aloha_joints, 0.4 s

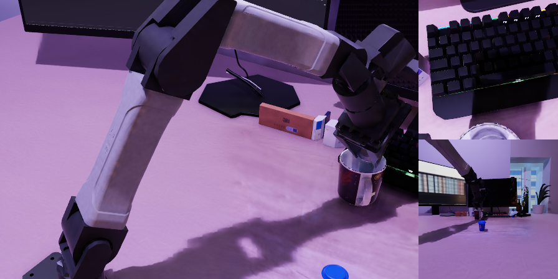R joints -30 118 93 -28 -11 -13, 446 -237 84, 61 -14 -78, -24 -97 -1, 34. Camera -336 -441 611, 70 47 -54, 56 -83 0
[-0.531, 2.055, 1.626, -0.489, -0.186, -0.226, 0.46]

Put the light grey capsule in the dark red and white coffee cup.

[-0.528, 2.057, 1.578, -0.435, -0.182, -0.226, 0.32]
